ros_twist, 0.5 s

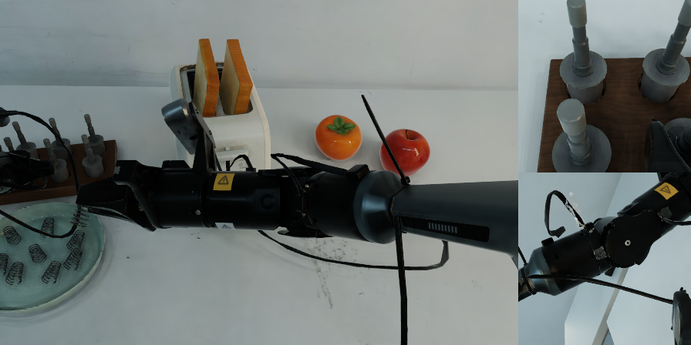R 337 190 176, 16 97 -16, 39 -22 -90, 14. L 517 386 53, 79 13 -60, 16 -99 0, 26. Camera 19 29 507, 73 -2 -68, -1 -100 2

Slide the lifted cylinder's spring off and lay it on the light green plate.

right_twist: {linear: {x: 0.000, y: 0.001, z: 0.000}, angular: {x: 0.00, y: 0.00, z: 0.01}}
right_gripper: {position: 0.010}
left_twist: {linear: {x: 0.004, y: 0.001, z: -0.011}, angular: {x: 0.00, y: 0.00, z: 0.00}}
left_gripper: {position: 0.000}
